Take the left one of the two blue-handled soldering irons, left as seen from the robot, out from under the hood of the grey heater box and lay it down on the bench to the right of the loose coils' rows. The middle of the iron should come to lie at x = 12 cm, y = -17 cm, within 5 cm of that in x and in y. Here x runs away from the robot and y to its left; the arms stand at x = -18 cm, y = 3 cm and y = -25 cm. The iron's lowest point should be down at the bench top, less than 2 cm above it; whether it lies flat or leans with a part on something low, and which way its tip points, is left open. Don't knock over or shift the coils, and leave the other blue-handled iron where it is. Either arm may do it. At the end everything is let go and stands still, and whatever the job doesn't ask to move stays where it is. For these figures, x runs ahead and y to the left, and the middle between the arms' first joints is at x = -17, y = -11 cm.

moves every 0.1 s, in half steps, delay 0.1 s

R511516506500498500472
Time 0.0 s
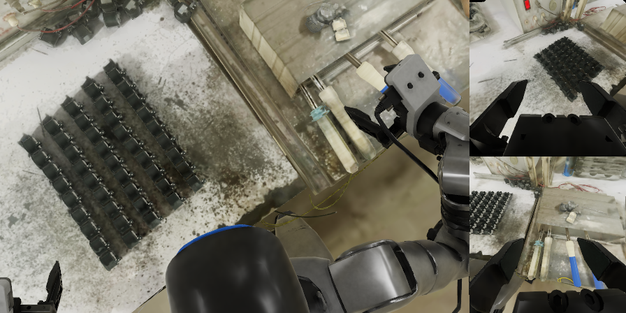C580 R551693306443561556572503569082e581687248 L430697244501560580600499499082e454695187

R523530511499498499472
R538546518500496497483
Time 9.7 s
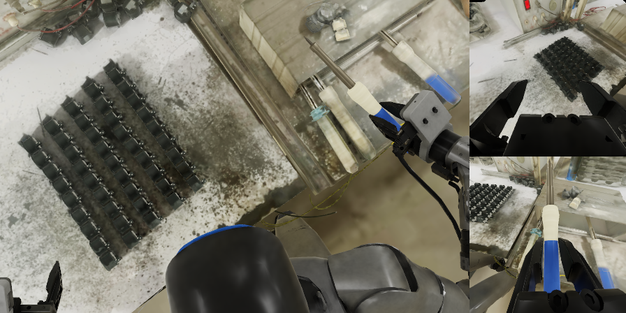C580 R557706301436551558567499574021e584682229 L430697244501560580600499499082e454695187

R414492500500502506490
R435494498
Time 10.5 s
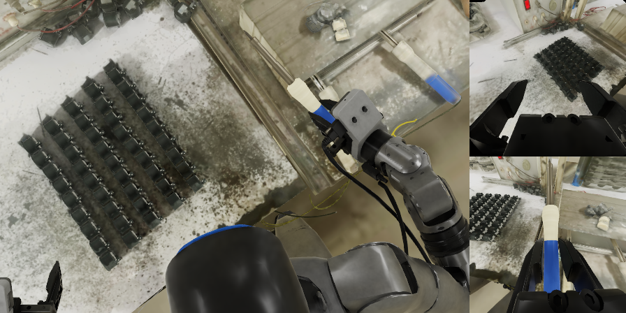C580 R534706302439550561570499571021e581690236 L430697244501560580600499499082e454695187

R421544487490504493490
R440538487491502494490e476524533
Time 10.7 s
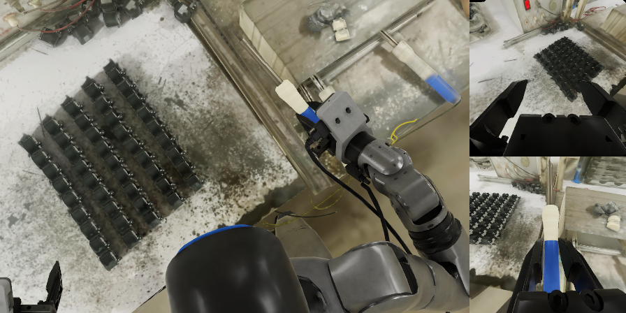C580 R528708302441552562572500569021e578692239 L430697244501560580600499499082e454695187

R442542482490502493490e472524531
R438548484489502492490
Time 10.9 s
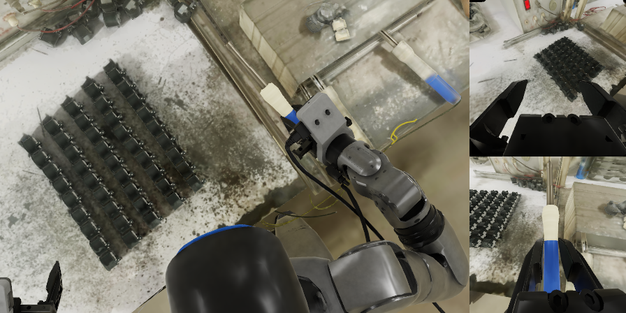C580 R524712301443555561573499568021e575695243 L430697244501560580600499499082e454695187

R423552484487504493490
R445546482489502492490
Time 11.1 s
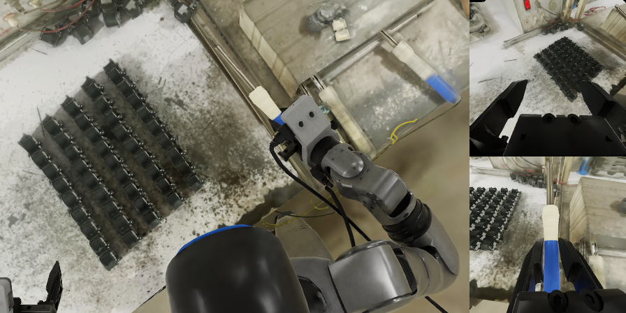C580 R518715301445557561574500567021e572698245 L430697244501560580600499499082e454695187

R449550484490502490490
R450552491493502487490
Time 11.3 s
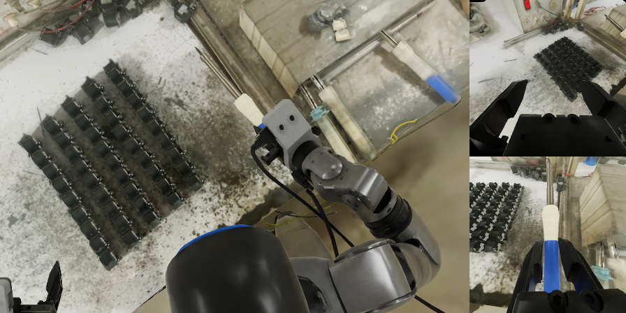C580 R514719299447561559575501566021e568701247 L430697244501560580600499499082e454695187

R440554489493502490490
R455542489494500492490
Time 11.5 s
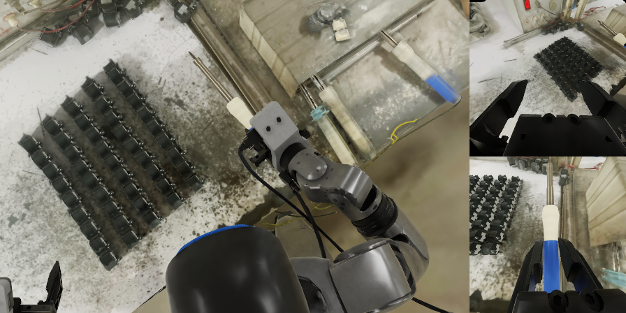C580 R510724299449564558576501565021e564703248 L430697244501560580600499499082e454695187

R470538491496500493490
R477532495497498494490
